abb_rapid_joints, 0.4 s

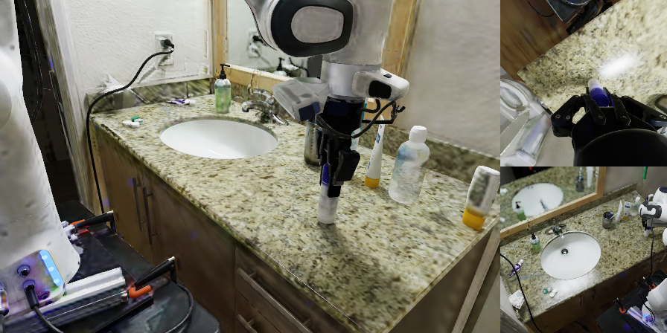R joints -17 8 -21 -129 4 136 -3, 415 -327 82, 1 -1 -100, 62 79 0, 36. Camera -89 -585 377, 67 60 -43, 68 -74 2
MoveAbsJ [-17.2,8.3,-21.2,-129.0,3.7,135.9,-3.4], vmax, fine, tool0;
g_MoveTo 36.5;

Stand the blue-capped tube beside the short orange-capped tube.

MoveAbsJ [-17.8,16.3,-22.2,-105.2,6.1,118.8,4.1], vmax, fine, tool0;
g_MoveTo 0.0;
